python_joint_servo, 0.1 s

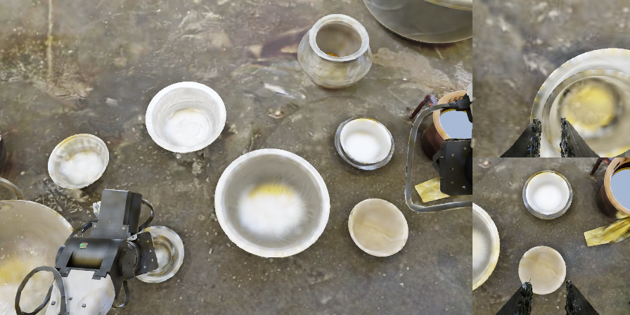R joints -14 77 99 -84 -7 -12, 273 -274 307, 49 0 -87, -1 -100 -1, 26. L joints -7 67 40 -51 -6 -21, 212 220 58, 21 8 -97, 24 -97 -3, 16. Camera 57 34 825, 42 -2 -91, -5 -100 0
right.servo_j([-0.249, 1.336, 1.734, -1.470, -0.117, -0.210])
right.gripper.move(0.026)
left.servo_j([-0.122, 1.174, 0.695, -0.886, -0.103, -0.360])
left.gripper.move(0.016)

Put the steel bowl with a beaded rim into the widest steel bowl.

left.servo_j([-0.131, 1.142, 0.764, -0.992, -0.098, -0.377])
